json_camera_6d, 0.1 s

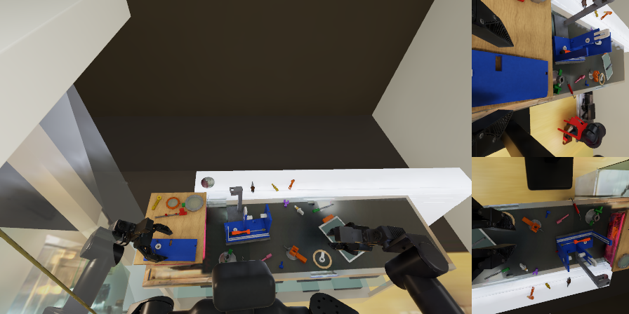R 365 315 893, -31 34 89, 7 -92 38, 24. L -283 397 1031, 70 48 53, 0 74 -68, 103. Camera 1179, 2 -68 -73
{"right": {"position": [0.365, 0.315, 0.893], "rotation": [-0.950, -0.178, -0.258, 0.070, -0.923, 0.379], "gripper": 0.024}, "left": {"position": [-0.283, 0.397, 1.031], "rotation": [0.712, -0.475, -0.517, 0.001, 0.737, -0.676], "gripper": 0.103}}

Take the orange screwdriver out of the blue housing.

{"right": {"position": [0.380, 0.289, 0.885], "rotation": [-0.980, -0.174, -0.102, 0.129, -0.931, 0.342], "gripper": 0.025}, "left": {"position": [-0.286, 0.400, 1.032], "rotation": [0.719, -0.475, -0.508, 0.003, 0.732, -0.681], "gripper": 0.103}}
